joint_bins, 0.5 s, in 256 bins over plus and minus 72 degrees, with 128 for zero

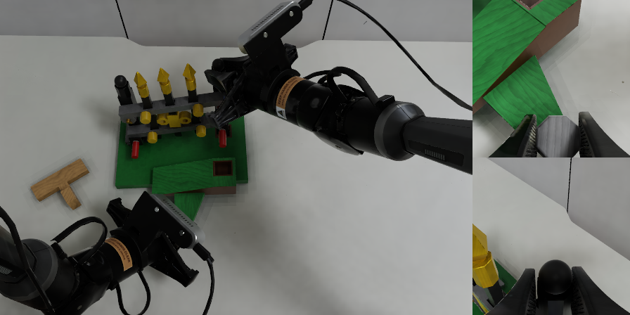R joints 30 110 -60 -37 -26 25, 424 13 187, 62 68 -39, 74 -67 0, 20. L joints -47 109 -16 -5 -49 -1, 237 71 51, 57 -50 -65, -67 -75 0, 24. Camera 11 -14 700, 47 0 -89, 1 -100 0

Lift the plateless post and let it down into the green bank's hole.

128 128 128 127 128 129 20 128 128 129 128 127 128 29
